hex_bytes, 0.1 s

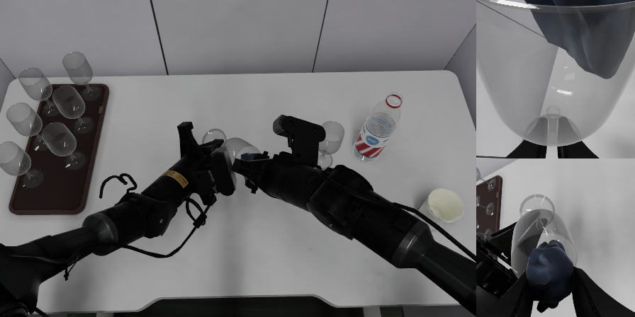R 26 610 305, -43 72 54, 85 53 -2, 28. L -41 675 384, 47 42 78, 23 79 -56, 7. Camera 866, 0 88 47, 100 0 0

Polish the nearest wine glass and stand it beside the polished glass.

8048088038007FD528FFF800800800800800800FFF
